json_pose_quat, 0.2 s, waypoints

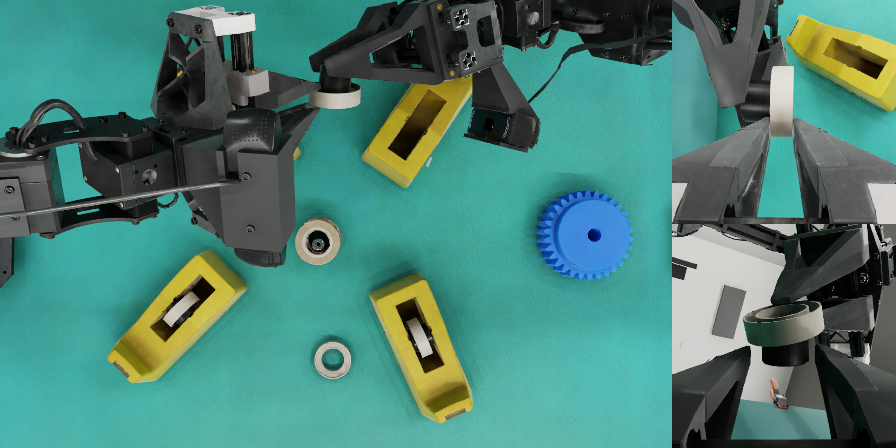R 135 13 232, -38 89 25, -28 -37 88, 36. L 104 41 242, 37 -68 -64, -87 -1 -49, 11. Camera -1 13 722, 2 0 -100, 1 -100 0
{"right": {"position": [0.135, 0.013, 0.232], "rotation": [0.004, -0.246, 0.560, 0.791], "gripper": 0.036}, "left": {"position": [0.104, 0.041, 0.242], "rotation": [0.081, 0.575, -0.699, 0.417], "gripper": 0.011}}

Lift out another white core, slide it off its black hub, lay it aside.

{"right": {"position": [0.130, 0.016, 0.237], "rotation": [0.004, -0.253, 0.552, 0.795], "gripper": 0.037}, "left": {"position": [0.105, 0.039, 0.246], "rotation": [0.086, 0.577, -0.694, 0.422], "gripper": 0.000}}
